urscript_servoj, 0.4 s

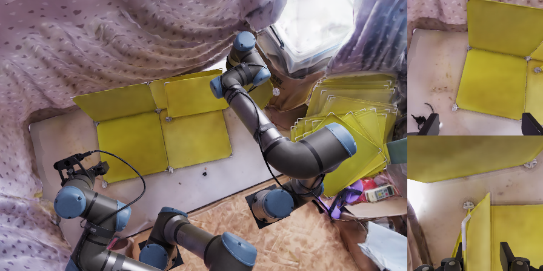R joints -84 -104 -95 -68 95 107, 595 -325 332, 3 7 -100, -98 20 -2, 39. L joints -45 -54 -110 -84 72 40, 377 334 555, 49 1 -87, 2 -100 0, 88. Camera 69 29 1606, 24 -10 -96, -39 -92 0
servoj([-1.4719, -1.8075, -1.6512, -1.1931, 1.6552, 1.8670]) # right
rq_move(141) # right
servoj([-0.7911, -0.9426, -1.9193, -1.4740, 1.2538, 0.6941]) # left
rq_move(0) # left

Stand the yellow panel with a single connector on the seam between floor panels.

servoj([-1.3613, -1.8352, -1.5885, -1.2739, 1.6674, 1.9662]) # right
rq_move(190) # right
